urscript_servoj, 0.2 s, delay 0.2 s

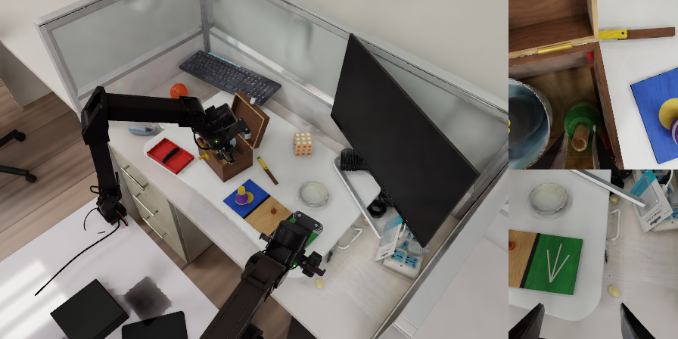R joints 11 45 46 -44 3 2, 250 -258 152, 70 10 -71, 14 -99 0, 62. L joints -25 95 76 -46 -4 -8, 361 139 82, 36 -12 -93, -29 -96 2, 23. Camera -150 -491 1063, 43 43 -79, 71 -70 0
servoj([0.2005, 0.7802, 0.7969, -0.7656, 0.0512, 0.0302]) # right
rq_move(73) # right
servoj([-0.4448, 1.6568, 1.3220, -0.8004, -0.0749, -0.1467]) # left
rq_move(187) # left

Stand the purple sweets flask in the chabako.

rq_move(70) # right
servoj([-0.4634, 1.6263, 1.4653, -0.9764, -0.0098, 0.0137]) # left
rq_move(133) # left
